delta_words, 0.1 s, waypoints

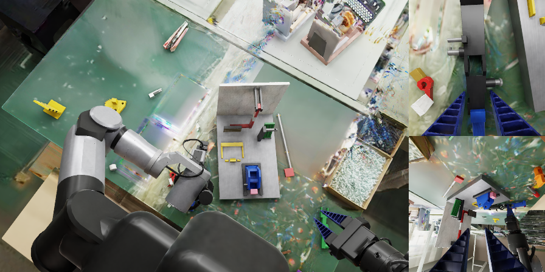R 318 922 37, -42 72 56, -71 12 -69, 27. L -29 1109 152, 5 98 19, 98 -1 -21, 41. Camera 1130, 0 96 28, 100 0 0

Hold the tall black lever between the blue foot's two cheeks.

R right 0 tipleft 1 open 2 L left 1 up 3 tipaway 0 open 1
